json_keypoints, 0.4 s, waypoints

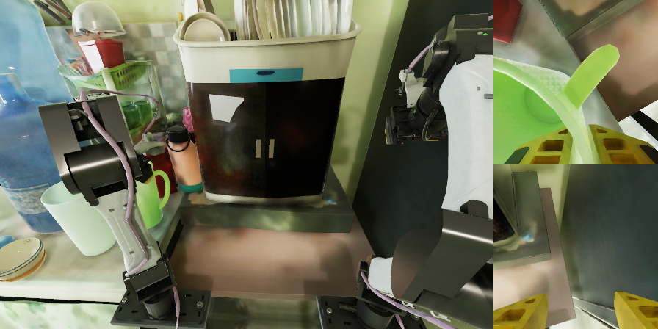R 199 -312 351, 65 -27 -71, -19 -96 20, 47. L 263 351 187, 24 -18 -95, -51 -86 3, 9. Camera -259 1 559, 85 8 -52, 7 -100 -3
{"right": {"points": [121.6, -279.4, 436.7, 205.9, -280.0, 344.9, 193.0, -344.5, 358.0]}, "left": {"points": [234.0, 372.1, 301.7, 256.2, 338.3, 187.8, 270.6, 362.8, 186.9]}}

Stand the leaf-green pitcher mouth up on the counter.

{"right": {"points": [121.4, -279.3, 436.6, 205.7, -279.6, 344.7, 192.7, -344.7, 358.0]}, "left": {"points": [237.5, 377.4, 311.7, 268.9, 353.2, 197.9, 278.9, 370.5, 198.8]}}
